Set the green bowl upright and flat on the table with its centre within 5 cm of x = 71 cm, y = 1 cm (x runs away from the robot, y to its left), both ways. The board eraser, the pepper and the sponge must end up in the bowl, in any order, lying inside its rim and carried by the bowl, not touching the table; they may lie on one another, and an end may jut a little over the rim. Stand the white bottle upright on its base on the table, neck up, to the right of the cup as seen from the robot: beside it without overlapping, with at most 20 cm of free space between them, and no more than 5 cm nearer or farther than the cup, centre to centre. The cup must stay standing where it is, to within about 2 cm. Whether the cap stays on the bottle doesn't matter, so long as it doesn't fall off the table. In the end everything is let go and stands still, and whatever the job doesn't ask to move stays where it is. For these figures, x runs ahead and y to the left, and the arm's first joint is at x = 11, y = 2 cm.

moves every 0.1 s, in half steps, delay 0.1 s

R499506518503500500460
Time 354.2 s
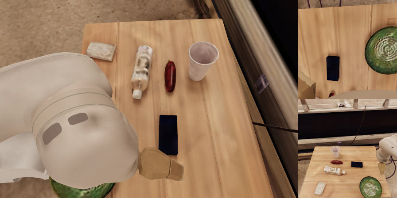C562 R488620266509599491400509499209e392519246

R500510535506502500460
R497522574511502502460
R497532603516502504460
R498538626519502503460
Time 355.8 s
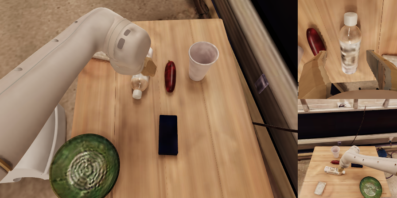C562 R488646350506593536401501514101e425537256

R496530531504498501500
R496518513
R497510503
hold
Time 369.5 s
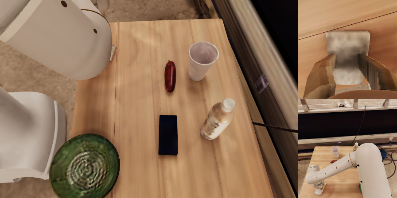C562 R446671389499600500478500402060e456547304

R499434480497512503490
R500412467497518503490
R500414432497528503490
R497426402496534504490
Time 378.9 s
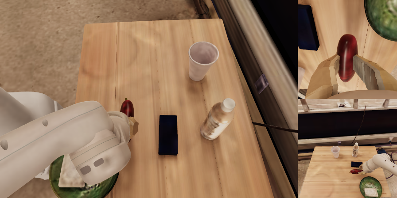C562 R477648301504592539400506496040e395539235

R425512390500498497490
R434530409
R443542423501500499490
R460552449
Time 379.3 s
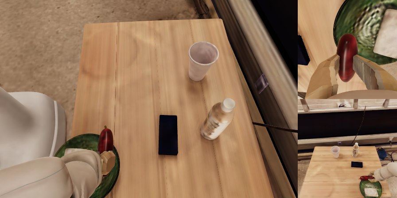C562 R464651281505592538401508494040e378540228

R472556466
R485544486
R491534495
R496518499
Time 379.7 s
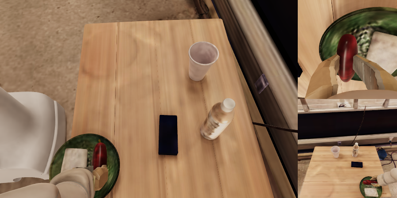C562 R460660274506592539401508494040e375545225

R496508502
hold
hold
R499500501500498500525
R499500501500498500525
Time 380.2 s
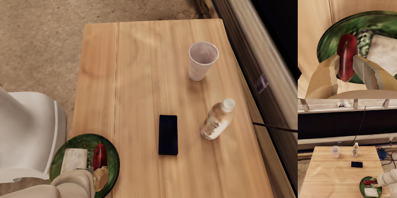C562 R459662274505592539401508494040e375546224

R499500501500500500521
hold
hold
hold
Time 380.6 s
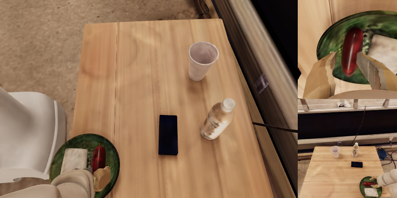C562 R459662274505592539401508494062e375546224

hold
R500484497
R501470496
R517442499497502500500
